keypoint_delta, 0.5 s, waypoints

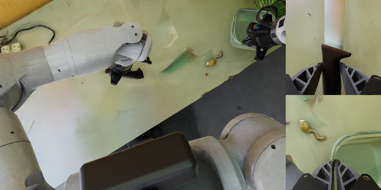R 363 734 298, -23 96 17, 22 -12 97, 2. L -91 751 205, -24 97 0, 25 7 96, 29. Camera 812, 0 99 16, 100 0 0

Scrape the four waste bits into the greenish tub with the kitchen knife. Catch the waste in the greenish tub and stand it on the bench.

R500500500501499504499501496 L527492467518497512519505574
